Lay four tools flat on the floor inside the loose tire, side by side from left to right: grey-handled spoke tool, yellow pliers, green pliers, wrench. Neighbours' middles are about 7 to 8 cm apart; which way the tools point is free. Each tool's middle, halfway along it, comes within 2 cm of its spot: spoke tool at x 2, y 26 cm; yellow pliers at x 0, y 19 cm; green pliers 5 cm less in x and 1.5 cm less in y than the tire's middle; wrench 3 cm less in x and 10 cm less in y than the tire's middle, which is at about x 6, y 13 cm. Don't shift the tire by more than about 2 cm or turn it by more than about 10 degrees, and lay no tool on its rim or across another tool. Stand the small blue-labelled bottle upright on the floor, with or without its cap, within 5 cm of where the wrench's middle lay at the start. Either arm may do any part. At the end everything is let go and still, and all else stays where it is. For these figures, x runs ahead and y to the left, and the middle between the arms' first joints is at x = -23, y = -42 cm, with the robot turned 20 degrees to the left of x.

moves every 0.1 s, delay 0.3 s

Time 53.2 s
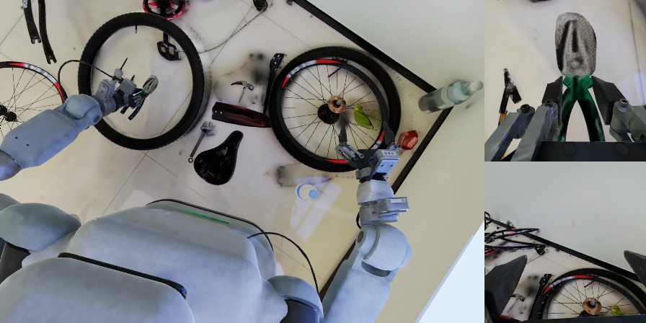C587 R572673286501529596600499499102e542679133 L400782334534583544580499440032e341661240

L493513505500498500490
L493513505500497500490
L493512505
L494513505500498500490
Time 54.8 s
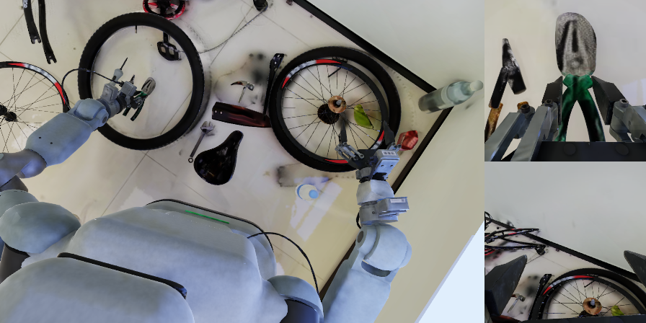C587 R572673286501529596600499499102e542679133 L394800338530583546584499446032e350673242

hold
hold
hold
L500495499
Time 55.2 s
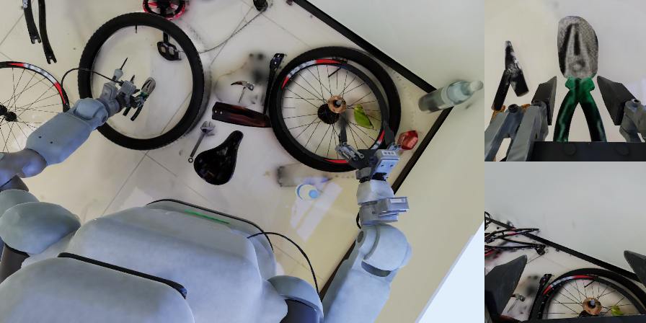C587 R572673286501529596600499499102e542679133 L394800339531583547584499446045e350673242

L500488500
L499484501
L500488501
L502490499
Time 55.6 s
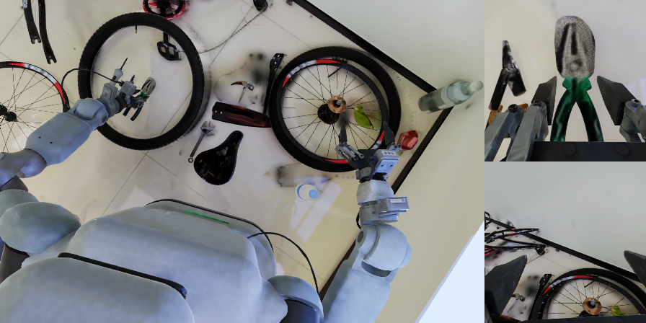C587 R572673286501529596600499499102e542679133 L394798338531583546584498446045e349672242

L502487498
L502484499500500501500
L502484499
L505484499
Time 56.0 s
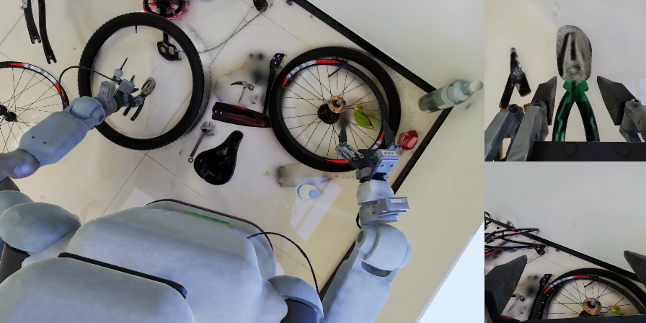C587 R572673286501529596600499499102e542679133 L394794338531583546584498446045e346669241

L504485498499499500500
L506486496
L508486496
L507486495499500501500
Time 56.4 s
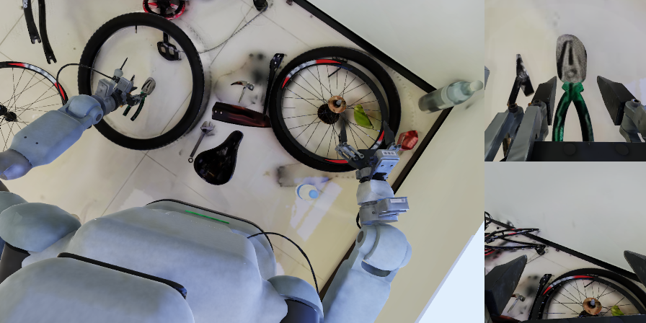C587 R572673286501529596600499499102e542679133 L395788337529584545585499447045e343665240

L506486495
L509486496499500500500
L509489493
L510488494499500501500
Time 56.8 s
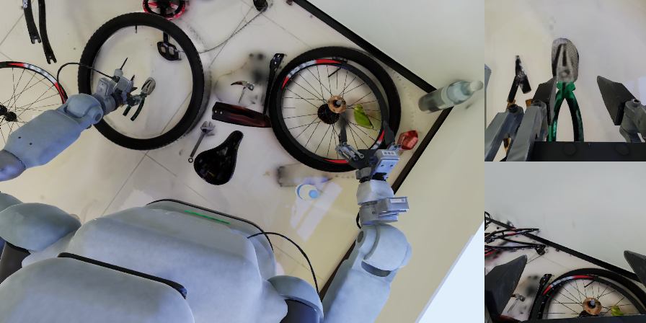C587 R572673286501529596600499499102e542679133 L397783336528585545585499448045e341662240

L509488493
L511488494499500501500
L509489493
L510488494498500500500
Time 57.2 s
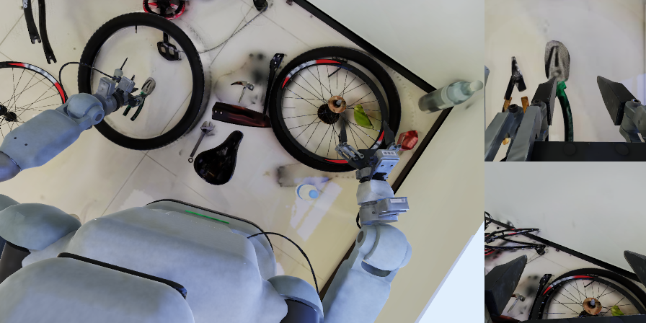C587 R572673286501529596600499499102e542679133 L400778333527586543585499448045e340660239

L509488493
L509487495499499501500e496490505
L509488494e497490506
L511489493499500501500
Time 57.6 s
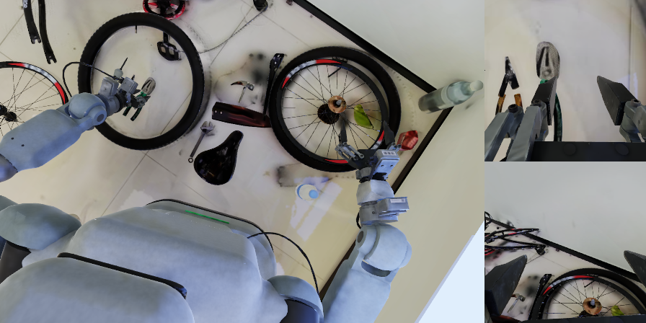C587 R572673286501529596600499499102e542679133 L404774331526587541586498449045e339657239

L510489492498500501500
L511488493
L509486496499500501500
L509488495e498491507
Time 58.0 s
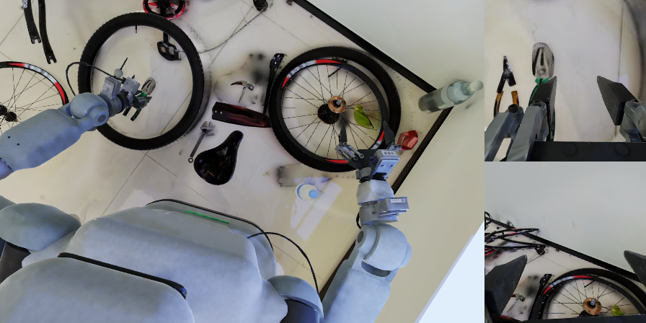C587 R572673286501529596600499499102e542679133 L407771327524589539587498450045e338655241

L507492498e499492507
L503497500
L501499499
hold
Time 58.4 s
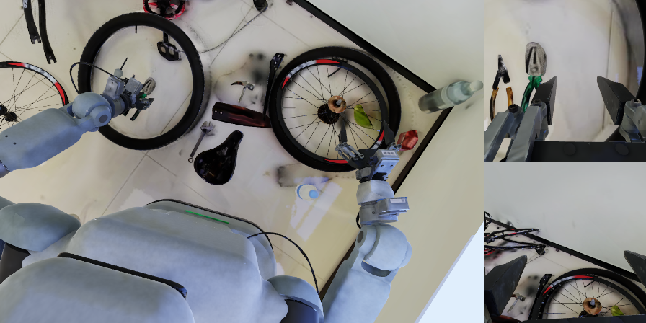C587 R572673286501529596600499499102e542679133 L410767326523589538587499450045e337653241

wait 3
L504502498e501502501
L515508491499499500500e505508503
L532514481498497499500e509516506
L548518469497497498500e514523508
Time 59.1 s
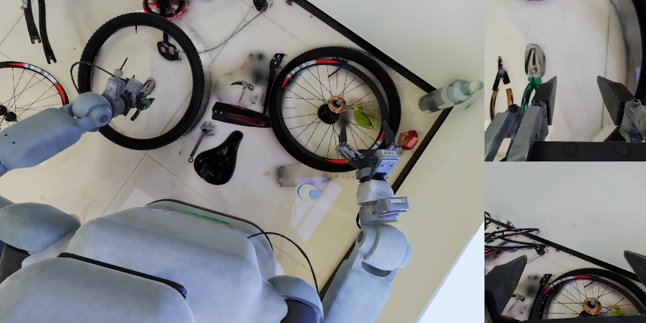C587 R572673286501529596600499499102e542679133 L410767325523589538587499450045e338653243

L557519460496498498500e518526511
L560517453495498499500e521527515
L559513448495499501500e524526517
L554509445495501503500e526525519
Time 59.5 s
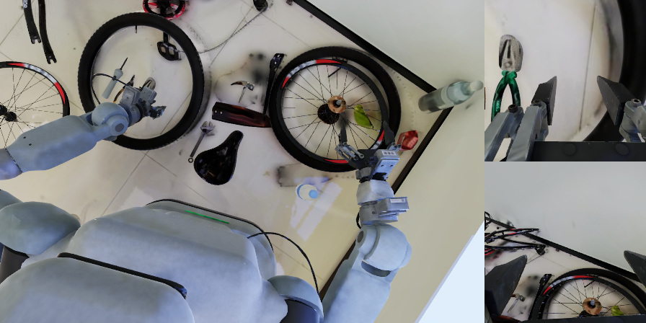C587 R572673286501529596600499499102e542679133 L425774315522591536589497455045e342660246

L546506446495502503500e525521519
L536502453496502504500e523517517
L524500464497503504500e519512514
L516498478498503502500e512507509
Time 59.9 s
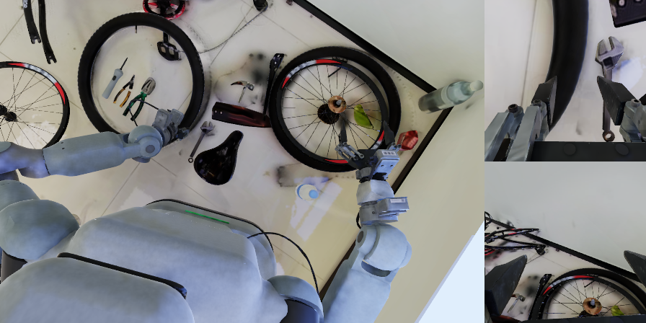C587 R572673286501529596600499499102e542679133 L445778294517594530590497457045e351669252

L506499492e504502504
L502499499
hold
hold
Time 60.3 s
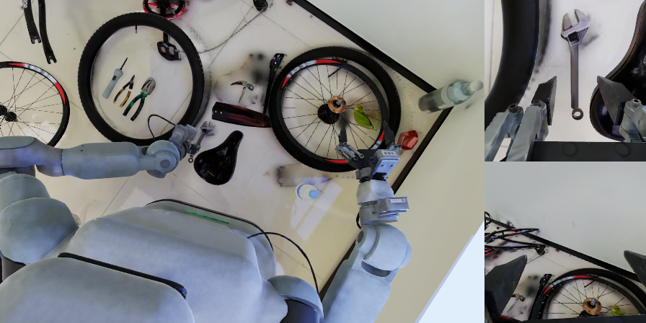C587 R572673286501529596600499499102e542679133 L451778284514595526589499454045e357673256

hold
L502505503500499500491
L503511505500499500491
L502515506500500500493
L501515506
L501515506
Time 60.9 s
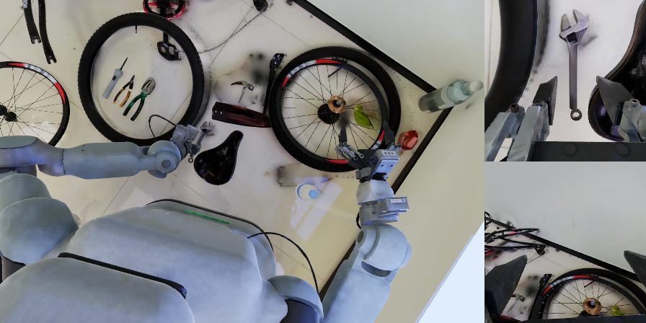C587 R572673286501529596600499499102e542679133 L453780285515595526589499455039e358674256

L502515506
L501515506
L501515506501499500500
L501515506
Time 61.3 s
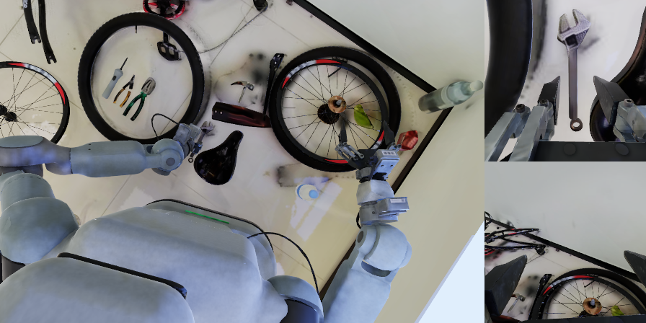C587 R572673286501529596600499499102e542679133 L453786287515595526589499454037e360676257

L500515504
L500516503
L500516503
L500517503
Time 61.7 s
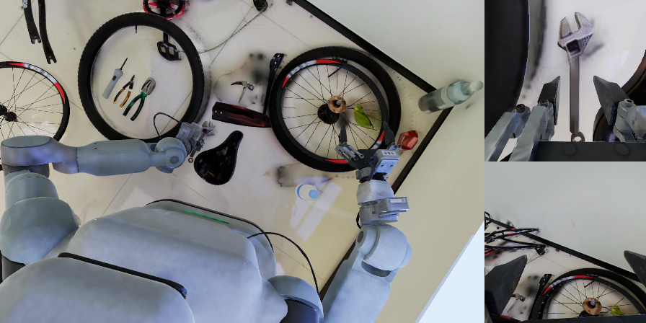C587 R572673286501529596600499499102e542679133 L454791289515595528589499455037e363679257

L500517503
L500516503
L500510502
L499505501
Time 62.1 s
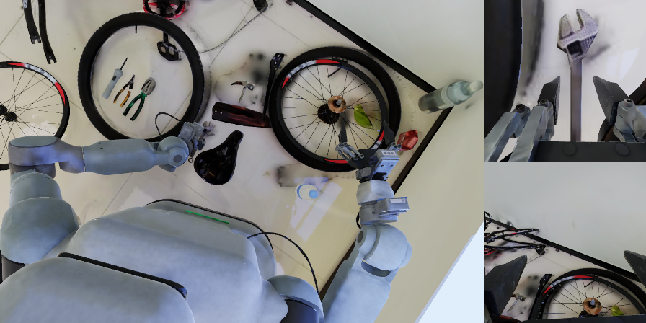C587 R572673286501529596600499499102e542679133 L455797290515595528589499455037e365680257

L500504500
L500506500
L500505500499500500463
L500503500499500500463
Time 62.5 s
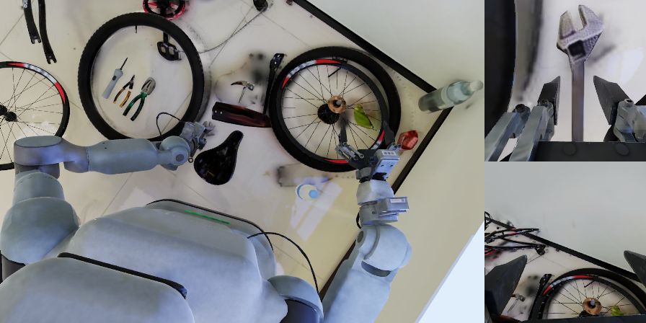C587 R572673286501529596600499499102e542679133 L455799291515595527589499455037e367682257

L500501500500500500474
L500500501500500500486
L500501501500500500486
L500500501500500500486
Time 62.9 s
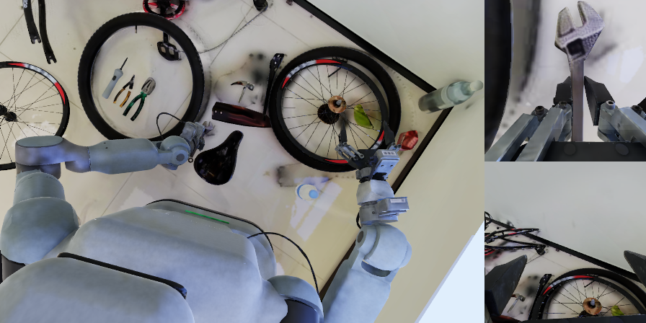C587 R572673286501529596600499499102e542679133 L455800291515595527589499455015e367682257

L500496501
L500491501
L500486501
L502483503
L502482503
L502482503
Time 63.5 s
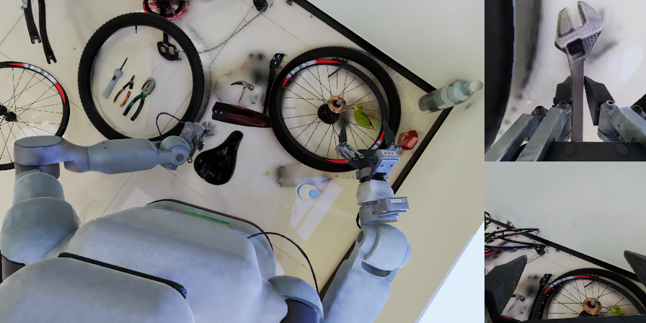C587 R572673286501529596600499499102e542679133 L454798290514595526589499455015e366681257

L501482503
L500483504
L499483505
L498483506
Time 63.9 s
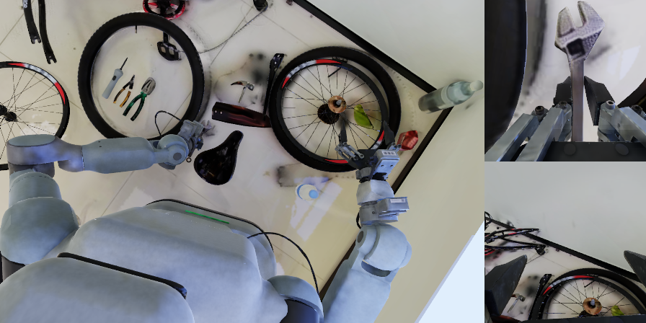C587 R572673286501529596600499499102e542679133 L454793291514595526589499455015e364679258

L498483506
L498483506
L497484507
L496485507
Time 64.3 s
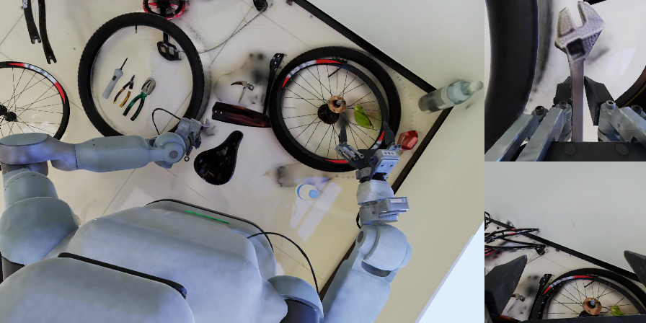C587 R572673286501529596600499499102e542679133 L453787292514595526589499455015e361676258

L495485508
L495485508
L496485509e493486508
L495485509e493485508
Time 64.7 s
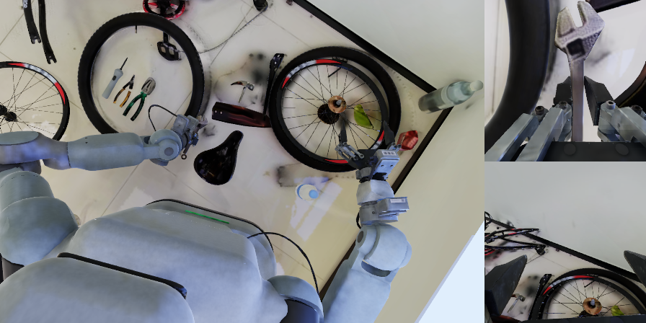C587 R572673286501529596600499499102e542679133 L451782294514596526589499455015e359673259

L494485509501501500490
L494487506
L495487506
L495486507
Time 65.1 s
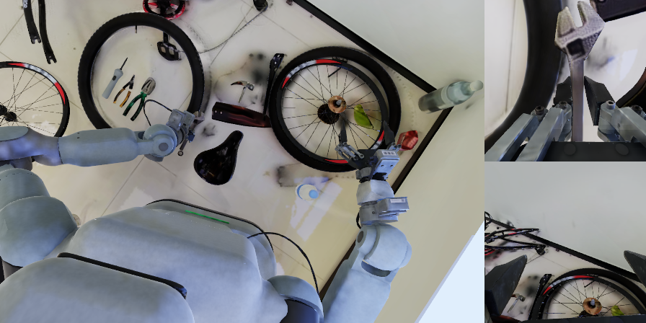C587 R572673286501529596600499499102e542679133 L448777297514595527589499455015e356668261

L495485509501501499490
L495486508e493485505
L495486508e494484506
L495486508
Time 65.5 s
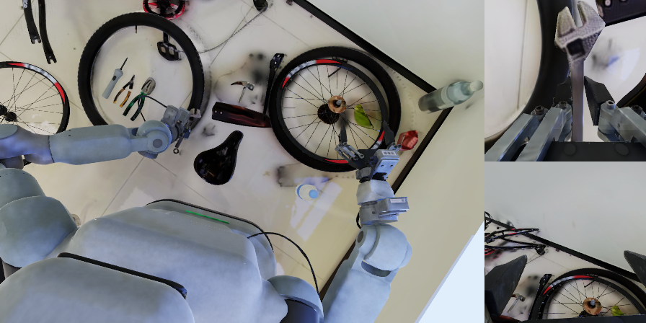C587 R572673286501529596600499499102e542679133 L445773299514595526589499454015e353664261

L495486506
L497491504
L501495503
L502498501
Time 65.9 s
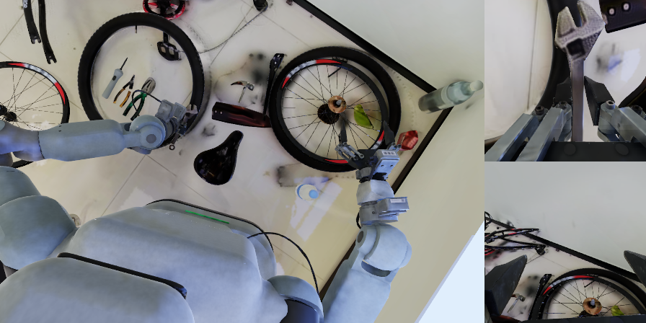C587 R572673286501529596600499499102e542679133 L442768301514595526589499454015e351660263

L502498501
L502498501
L502498501
L502498501
L501498501
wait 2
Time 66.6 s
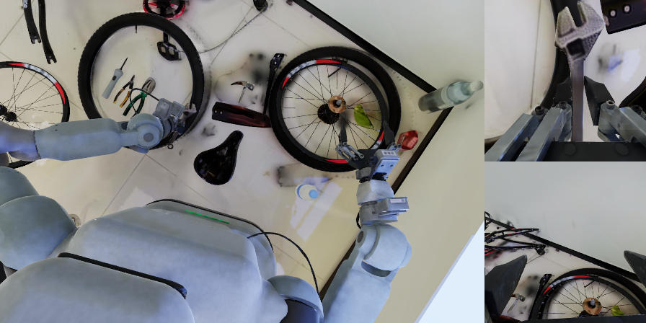C587 R572673286501529596600499499102e542679133 L442767302515595527589499454015e350659262

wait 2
L496504506e499499500
L486514520501501500490e498497499
L469527536e496495498
L451534545e494494497
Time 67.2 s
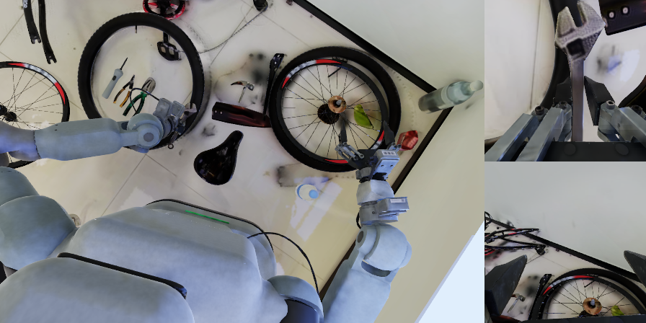C587 R572673286501529596600499499102e542679133 L443767302516595526588498453015e350659262

L442534545500499502490e494493497
L443528536e495494497
L457519522499499502490e496496498
L479509510e499499499
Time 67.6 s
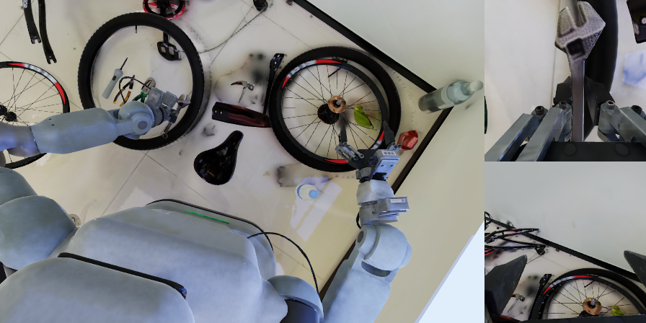C587 R572673286501529596600499499102e542679133 L427779318517595527587498451015e348657262

L494503502
hold
L499502498
L499502498
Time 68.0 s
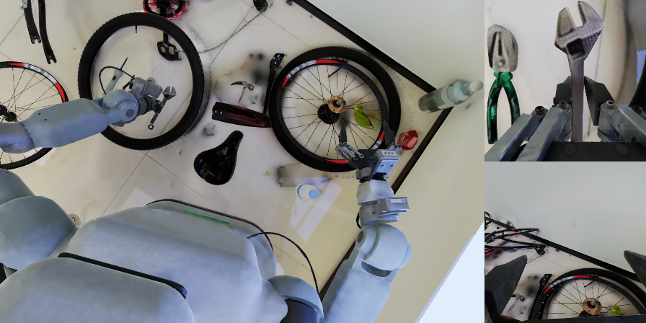C587 R572673286501529596600499499102e542679133 L419782323516595527588499452015e347656261

L499502498
hold
hold
hold
L497505503
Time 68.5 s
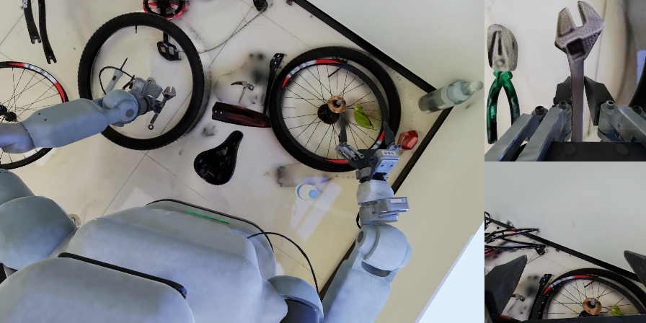C587 R572673286501529596600499499102e542679133 L419783323516595526588499452015e348656261

L494509505
L491512506
L490513506500501501490
L491512505e505499508
L492513505e506499509
L493513506
